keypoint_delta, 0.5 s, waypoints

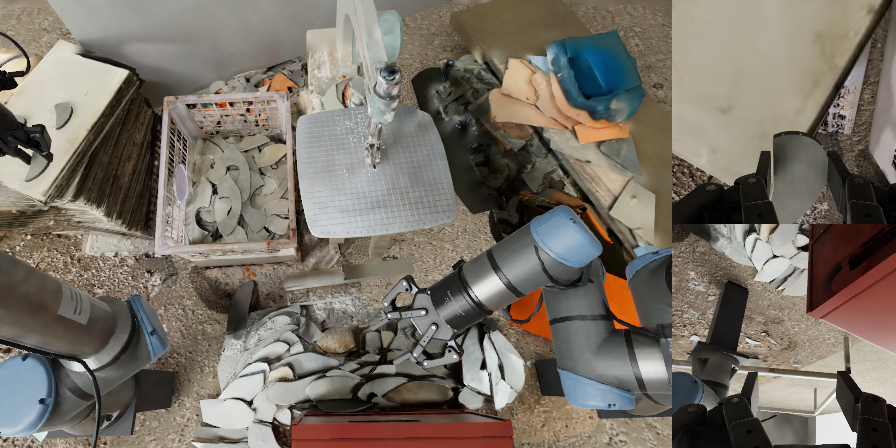R 95 633 61, -65 68 -35, 55 10 -83, 56. L -649 736 463, 1 100 0, 99 -1 16, 40. Camera 1151, 2 92 39, 100 -2 0

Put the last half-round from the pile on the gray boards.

R500500500498499504502500496 L433538551461499494539499507
